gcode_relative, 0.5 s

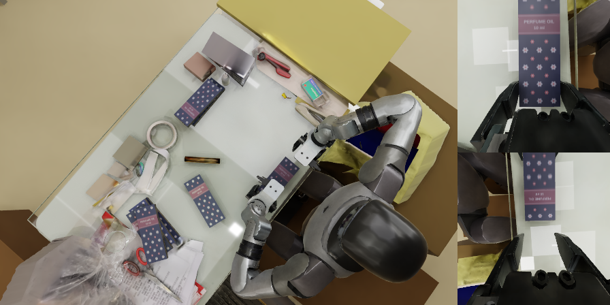R 156 -134 55, 2 41 -91, 100 -6 0, 50. L 166 29 15, -4 -47 -88, -100 7 1, 61. Camera 239 115 1131, 9 -10 -99, -78 -63 -1

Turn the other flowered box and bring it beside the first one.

T1 G91 G1 X-0.5 Y-10.2 Z26.8 A0.4 B0.3 C0.1 S60.1
T2 G91 G1 X0.8 Y0.5 Z0.1 A-0.1 B-0.1 C-0.1 S79.0
